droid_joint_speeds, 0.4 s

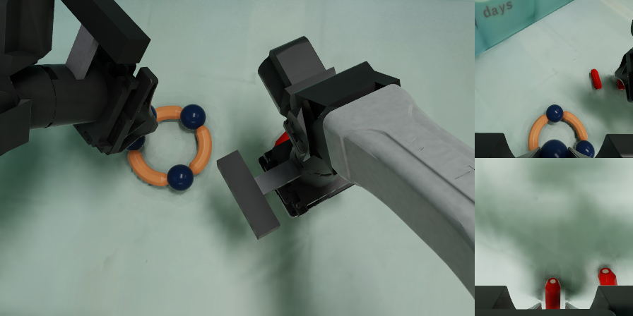R joints 31 98 58 -50 0 -93, 265 -123 22, -1 0 -100, 83 56 -1, 29. L joints -9 75 46 -26 28 23, 282 117 97, 43 -56 -71, -70 -70 13, 31. Camera 85 -15 649, 28 3 -96, 9 -100 0

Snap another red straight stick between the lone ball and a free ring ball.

[0.00, 0.02, 0.01, -0.03, 0.00, 0.00, 0.61, 0.00, 0.00, 0.00, 0.00, 0.00, 0.00, 1.00]
